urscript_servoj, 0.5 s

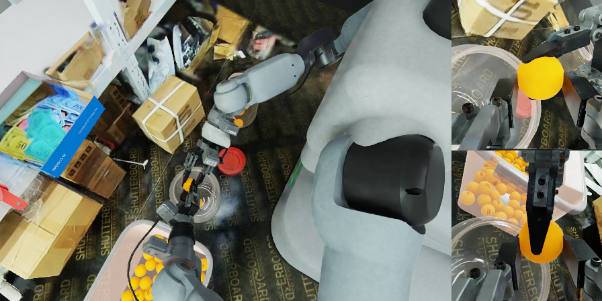R joints -37 74 -33 95 -21 -5 -43, 316 255 277, 3 84 -54, 76 33 56, 37. L joints 106 -25 -34 -99 -75 15 44, 314 255 278, 45 -79 -42, -41 -60 69, 37. Camera 114 382 1009, 20 -36 -91, -87 -49 0
servoj([-0.6459, 1.2885, -0.5819, 1.6653, -0.3684, -0.0844, -0.7442]) # right
rq_move(161) # right
servoj([1.8564, -0.4297, -0.6020, -1.7226, -1.3045, 0.2686, 0.7693]) # left
rq_move(161) # left

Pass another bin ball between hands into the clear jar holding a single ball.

servoj([-0.6467, 1.2900, -0.5823, 1.6678, -0.3693, -0.0849, -0.7443]) # right
rq_move(175) # right
servoj([1.8632, -0.4279, -0.6102, -1.7209, -1.3044, 0.2683, 0.7738]) # left
rq_move(119) # left
